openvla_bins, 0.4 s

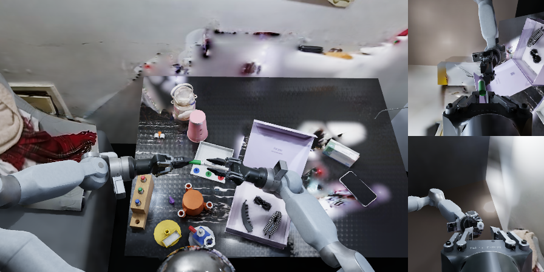R 20 91 1133, -92 -26 -30, -2 -72 69, 34. L -46 80 1119, 96 -9 28, -18 57 80, 15. Camera 1344, 1 -49 -87

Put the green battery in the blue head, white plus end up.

119 126 125 128 128 128 84 128 128 128 128 128 128 0
